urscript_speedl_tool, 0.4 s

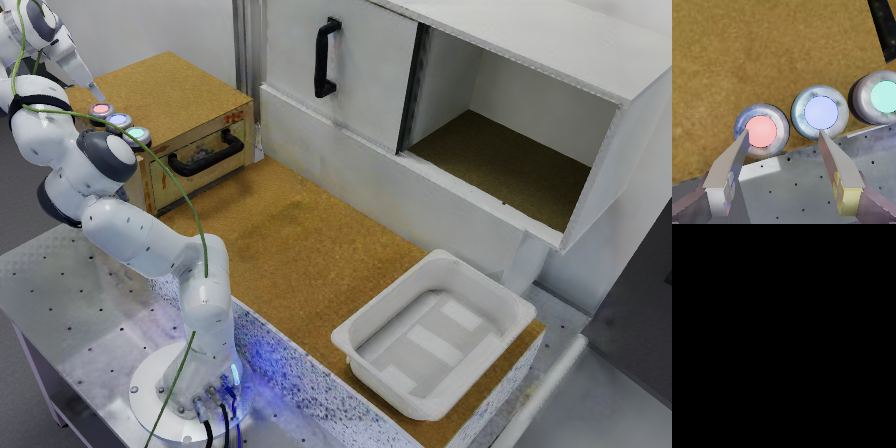R -569 858 1451, 35 91 23, 54 0 -84, 60. Camera 1181, 4 66 75, 100 -5 0

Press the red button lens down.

speedl(in_tool([0.001, 0.058, -0.041, 0.00, 0.00, -0.01]), a=5)
rq_move(0)
